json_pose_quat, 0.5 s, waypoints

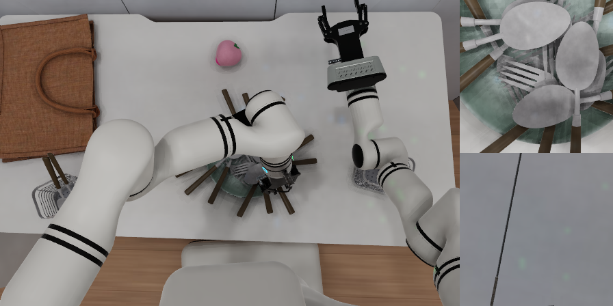R 600 -203 180, 99 12 -5, 13 -96 24, 62. L 232 -71 74, -21 -10 -97, 42 -91 0, 25. Camera 158 -9 889, 18 6 -98, -1 -100 -6
{"right": {"position": [0.600, -0.203, 0.180], "rotation": [0.040, 0.713, 0.129, 0.688], "gripper": 0.062}, "left": {"position": [0.232, -0.071, 0.074], "rotation": [0.027, 0.970, 0.215, -0.114], "gripper": 0.025}}

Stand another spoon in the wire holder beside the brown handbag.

{"left": {"position": [0.225, -0.073, 0.052], "rotation": [0.027, 0.969, 0.215, -0.118], "gripper": 0.000}}
